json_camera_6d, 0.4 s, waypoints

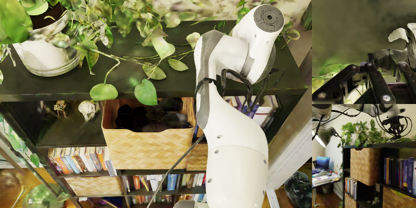R 244 -167 923, -1 7 100, -100 0 -1, 28. Camera 1076, 0 -60 -80
{"arm": {"position": [0.244, -0.167, 0.923], "rotation": [0.004, 0.998, -0.066, -1.000, 0.003, -0.006], "gripper": 0.028}}

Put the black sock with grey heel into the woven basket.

{"arm": {"position": [0.239, -0.179, 0.884], "rotation": [0.004, 0.997, -0.076, -1.000, 0.004, 0.000], "gripper": 0.000}}
